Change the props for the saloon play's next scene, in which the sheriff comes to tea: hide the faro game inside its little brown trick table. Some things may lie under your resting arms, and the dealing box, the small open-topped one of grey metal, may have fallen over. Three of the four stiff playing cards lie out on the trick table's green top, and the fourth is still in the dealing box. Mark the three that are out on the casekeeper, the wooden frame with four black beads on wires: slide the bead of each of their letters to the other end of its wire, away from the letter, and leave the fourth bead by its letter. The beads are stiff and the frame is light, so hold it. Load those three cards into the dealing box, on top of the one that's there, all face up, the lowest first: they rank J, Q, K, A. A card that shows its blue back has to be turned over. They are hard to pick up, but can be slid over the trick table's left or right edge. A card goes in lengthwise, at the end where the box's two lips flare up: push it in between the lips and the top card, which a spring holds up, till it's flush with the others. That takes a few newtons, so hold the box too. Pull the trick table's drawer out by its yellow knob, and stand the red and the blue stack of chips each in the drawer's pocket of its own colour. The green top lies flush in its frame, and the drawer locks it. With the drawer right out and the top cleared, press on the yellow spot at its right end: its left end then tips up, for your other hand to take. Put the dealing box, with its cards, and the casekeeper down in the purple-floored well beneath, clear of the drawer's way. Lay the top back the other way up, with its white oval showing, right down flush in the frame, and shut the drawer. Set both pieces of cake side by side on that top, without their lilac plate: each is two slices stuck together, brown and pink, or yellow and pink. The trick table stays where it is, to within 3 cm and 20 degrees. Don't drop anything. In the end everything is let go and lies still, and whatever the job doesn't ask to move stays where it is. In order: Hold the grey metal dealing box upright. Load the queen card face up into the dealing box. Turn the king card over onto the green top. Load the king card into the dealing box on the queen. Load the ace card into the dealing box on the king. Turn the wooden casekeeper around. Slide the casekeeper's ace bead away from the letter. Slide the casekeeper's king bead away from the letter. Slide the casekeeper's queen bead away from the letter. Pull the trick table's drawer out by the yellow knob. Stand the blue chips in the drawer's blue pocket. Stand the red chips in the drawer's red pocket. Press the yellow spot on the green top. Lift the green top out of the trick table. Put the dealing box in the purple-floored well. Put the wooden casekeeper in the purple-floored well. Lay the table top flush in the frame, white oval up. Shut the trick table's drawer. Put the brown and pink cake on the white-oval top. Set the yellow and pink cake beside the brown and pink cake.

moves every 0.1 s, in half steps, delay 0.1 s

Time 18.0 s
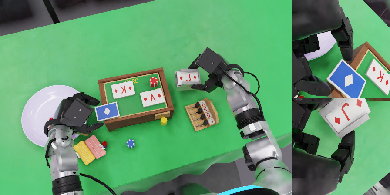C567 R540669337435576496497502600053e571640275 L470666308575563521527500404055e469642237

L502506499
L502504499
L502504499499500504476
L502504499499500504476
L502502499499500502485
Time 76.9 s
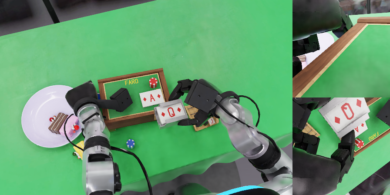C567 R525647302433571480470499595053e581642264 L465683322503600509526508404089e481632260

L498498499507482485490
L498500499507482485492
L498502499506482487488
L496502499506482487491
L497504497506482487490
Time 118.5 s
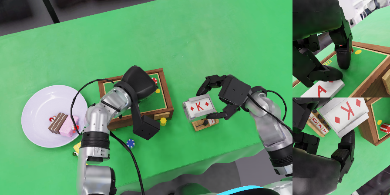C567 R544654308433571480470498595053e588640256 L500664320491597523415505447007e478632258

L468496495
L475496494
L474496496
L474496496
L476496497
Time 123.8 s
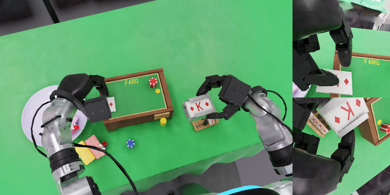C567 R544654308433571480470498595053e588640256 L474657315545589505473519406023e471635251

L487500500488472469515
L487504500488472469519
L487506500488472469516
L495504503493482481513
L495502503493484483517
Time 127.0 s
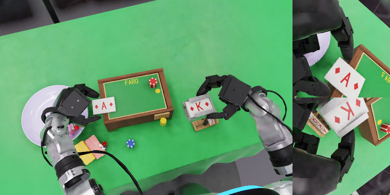C567 R544654308433571480470498595053e588640256 L469666313576564513517500401057e474638250

hold
hold
L496500499501498498474
L498500499501498498474
L499502498500498500483
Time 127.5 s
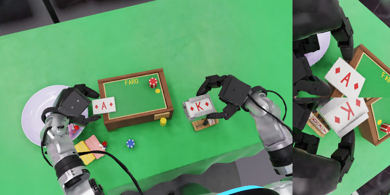C567 R544654308433571480470498595053e588640256 L469666313576564513517500401049e474638250

L499502498500500500494
L500502500500500500494
L500502500498500499494
L500502500498500499504
hold
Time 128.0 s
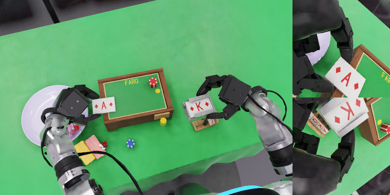C567 R544654308433571480470498595053e588640256 L469666313576564514517501401044e474638250

hold
hold
R484492510496502499490 L500484500
R470482518494504500490 L502468501
R455474526492508500490 L510450507498500501500
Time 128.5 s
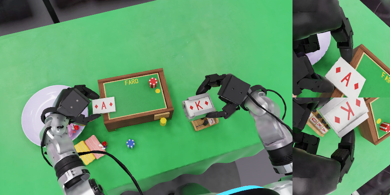C567 R543653310432571481471498596053e587639258 L469665313576564513517499402044e474638250

R448474526490508499490 L516442515495500503500
R443474531489510497490 L524440524491502503500
R438476534487512496490 L530438532490502505500
R458488521489508497490 L523460521493502504500
R459500525487510496490 L525464522491502503500
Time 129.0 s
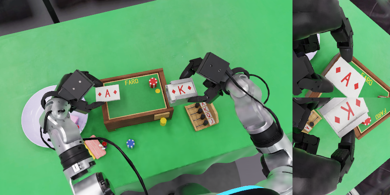C567 R531646317431570481476504597053e580638271 L473653318576564510517495402044e477636254

R450502533487512496490 L531456528488502505500
R457498531492510498490 L526462524491502503500
R465504527493508496490 L524474518491502503500
R465504527493508496490 L523480515491502503500
R461498526495506496490 L523478515493502504500
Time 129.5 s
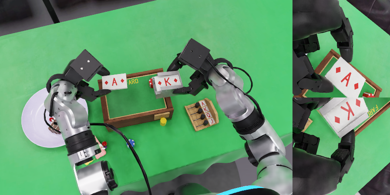C567 R522645322430569479483512598053e571637279 L479645323576565505516489402044e479632259

R468502522495508494490 L519484512495502503500
R473502519497506495490 L518488510495502503500
R476500518497504497490 L516490509
R481500515 L515492507
R482498511501502498490 L511492505
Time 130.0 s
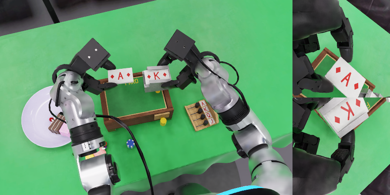C567 R516646326430569479487517598053e565635283 L482643325576565502515485402044e481629262

R488496507 L513494506
R490494505 L515496505
R493492504 L518498503
R493492504 L513496504
R491490502 L505496504
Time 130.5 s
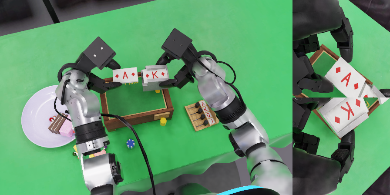C567 R515647327430569479488518598053e563634283 L485643326576565501514484402044e482629263

R493492502 L501498502
R495494503
R496496501
hold
hold
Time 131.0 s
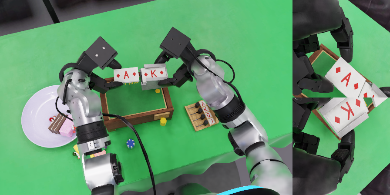C567 R514646328431569480488516598053e563634284 L486643326576565501515484402044e483629263

L501496502
hold
hold
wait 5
L506502502
L512502502
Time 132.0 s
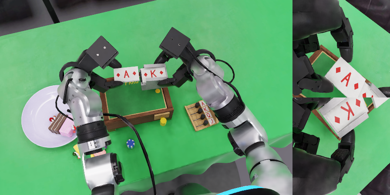C567 R514645328431569480488516598053e562634284 L486642326575566501515485402044e483629263

L516502503
L513502504499500502500
L507502504
hold
hold
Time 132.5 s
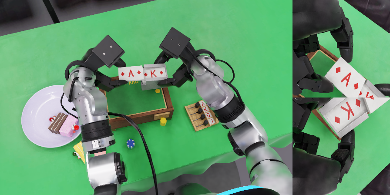C567 R514646328431569480488516598053e562634284 L489642327574567501514486402044e484629263

hold
L501510498
L501516496
L501516496
L501510498
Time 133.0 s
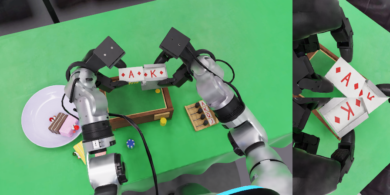C567 R514646328431569480488516598053e562634284 L489644327574567501514485402044e485629263

hold
L499504498
L499504498
L506504500
L511502499
L511502499
L511502499
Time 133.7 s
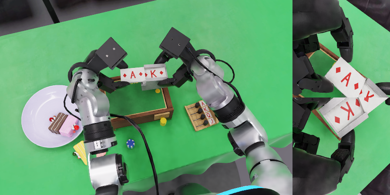C567 R514646328431569480488516598053e562634284 L490644327574567501514486402044e485629263

L512502502
L510502501
L504502499
hold
hold
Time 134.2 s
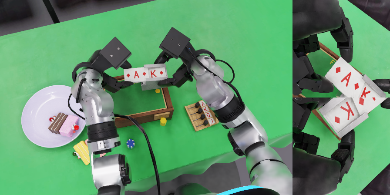C567 R514646328431570480488516598053e562634284 L492644327574567501514486402044e486630263

hold
L510502501
L522504502501500498500
L529504502
L530504503
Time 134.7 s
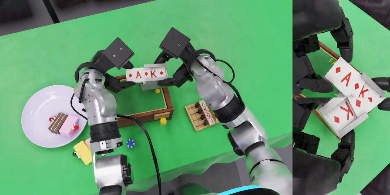C567 R514646328431570480488516598053e562634284 L495645327575566501514485402044e488630263

L518500501
L508500500
L502500501500500500518
L502500501501500498518
L502500499501500498510
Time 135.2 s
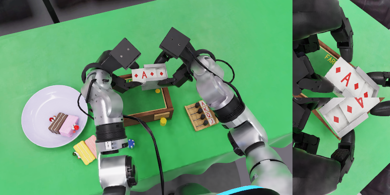C567 R514646328431570480488516598053e562634284 L498645327575566501514486402046e490630263

L502500501500500500508
L500498500500500500507
L500498500500500500506
L500498500500500500505
L485502495500502500505
L469506491500504500505
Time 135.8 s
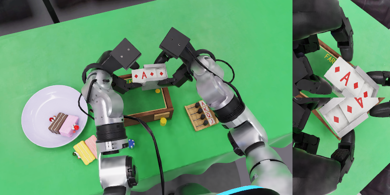C567 R514645328431570480488516598053e562634284 L497645327575566501514485402050e489631263

L460510488501506498505
L460510486501506496505
L478508489499506496505
L492504493499504496505
L501502498499502496460
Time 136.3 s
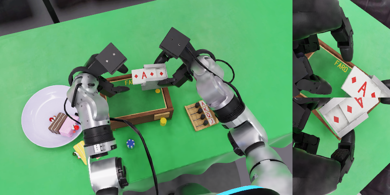C567 R514645328431570480488516598053e562634284 L490647325574567500512486402050e485631262

L501500498501502498460
L499502498501500498467
L500500500501500498481
L498498499501500498492
hold
